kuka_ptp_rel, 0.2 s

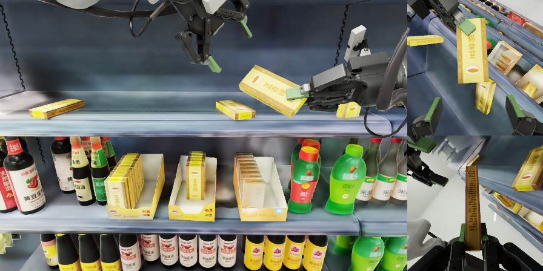R joints 6 -32 -9 -153 81 108 -75, 405 -148 409, 21 95 -22, 68 -30 -67, 18. L joints -56 -23 17 -127 -15 142 123, 444 -28 488, 32 -59 -75, -38 64 -66, 86. Camera -74 27 520, 93 1 -37, 1 -100 0

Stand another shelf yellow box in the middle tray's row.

R: PTP_REL {A1 0.31, A2 0.69, A3 -0.11, A4 0.47, A5 0.10, A6 -0.79, A7 -0.04}
R: GRIP(2.3)
L: PTP_REL {A1 -0.45, A2 0.16, A3 0.98, A4 1.05, A5 -0.80, A6 -1.43, A7 0.99}
L: GRIP(85.5)
